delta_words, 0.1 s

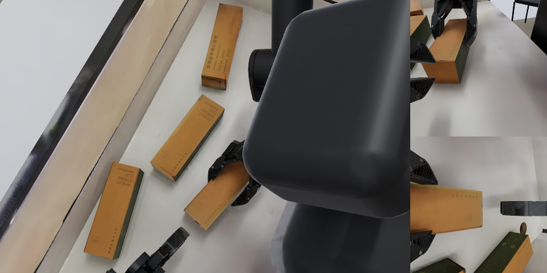R 37 856 102, -50 67 -55, -75 0 67, 66. L -54 815 -3, 48 69 54, -46 72 -52, 24. Camera 901, 0 97 26, 100 0 0

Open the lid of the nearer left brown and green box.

R right 0 tipaway 0 close 11 L right 0 tipaway 0 close 1
